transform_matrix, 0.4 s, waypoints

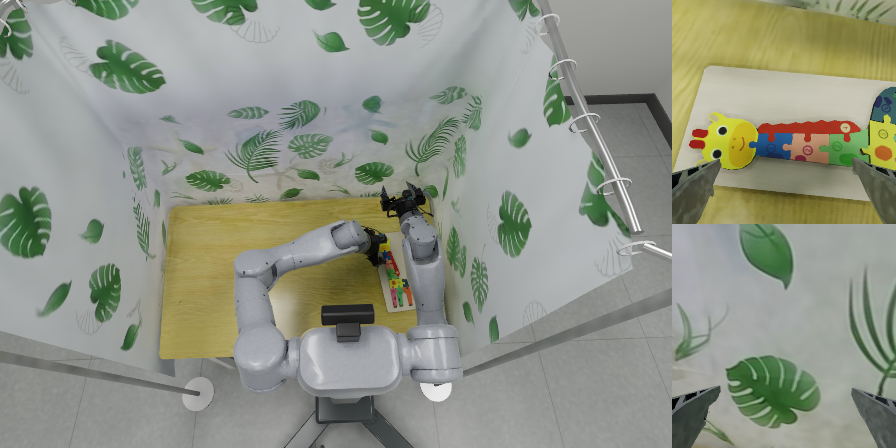R 560 -190 324, 96 15 -25, 15 -99 -1, 78. L 417 -148 96, 14 -52 -84, -97 -24 -1, 78. Camera -129 26 1401, 46 -1 -89, -4 -100 -1
right matrix: 0.252 0.150 0.956 0.560 0.025 -0.989 0.149 -0.190 0.967 -0.014 -0.253 0.324; gripper: 0.078
left matrix: 0.192 -0.972 0.137 0.417 -0.819 -0.236 -0.523 -0.148 0.541 -0.012 -0.841 0.096; gripper: 0.078

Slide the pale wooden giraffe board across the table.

left matrix: 0.138 -0.986 0.091 0.415 -0.840 -0.166 -0.517 -0.169 0.525 -0.005 -0.851 0.088
